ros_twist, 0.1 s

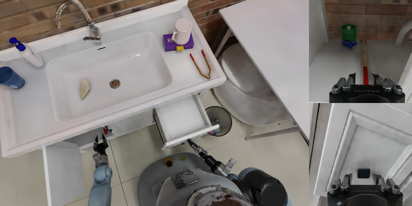R 214 -141 348, 91 40 -15, 0 -36 -93, 50. L 465 375 134, 85 0 -53, 0 -100 0, 36. Camera 201 73 1339, 28 -10 -95, -34 -94 0

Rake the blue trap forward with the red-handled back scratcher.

right_twist: {linear: {x: 0.000, y: 0.000, z: 0.000}, angular: {x: 0.00, y: 0.00, z: 0.00}}
right_gripper: {position: 0.050}
left_twist: {linear: {x: 0.069, y: -0.031, z: -0.103}, angular: {x: -0.01, y: 0.01, z: 0.10}}
left_gripper: {position: 0.036}
